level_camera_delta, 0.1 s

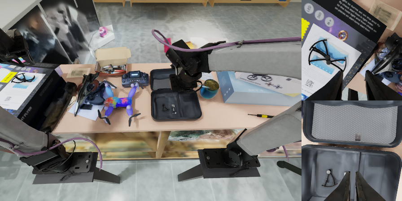R 127 453 377, -3 93 37, 99 -2 14, 7. L -477 338 402, -10 97 22, 90 -1 44, 31. Camera 558, 1 83 56, 100 -1 0

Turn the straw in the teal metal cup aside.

R532478512491499500494 L532501507499521499501
